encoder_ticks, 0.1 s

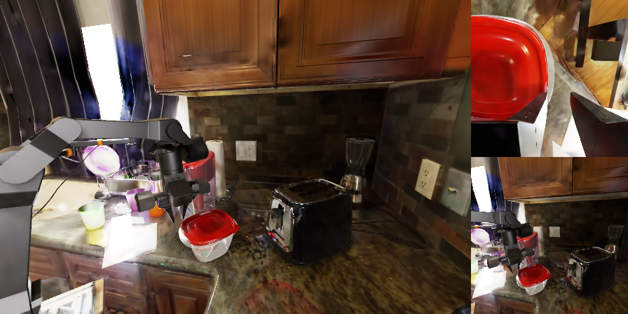R joints 14 104 97 -83 0 103, 326 86 154, 0 0 -100, -100 -2 0, 22. Camera 223 -399 449, 51 82 -26, 85 -53 -3
2211,3237,3153,1109,2045,3223,22

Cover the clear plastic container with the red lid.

2213,3223,3172,1078,2049,3224,22
